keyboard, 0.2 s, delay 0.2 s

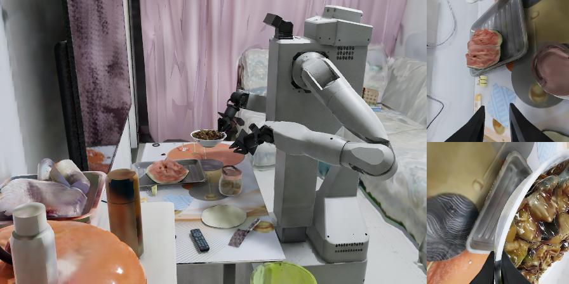R 32 695 2044, -46 75 -47, -52 -66 -54, 6. L 87 647 1691, -65 54 53, 66 75 5, 24. Camera 887, 0 34 94, 100 0 0

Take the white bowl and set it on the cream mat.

R> d1 s30 q4 x6 L> d1 w5 k3 e3
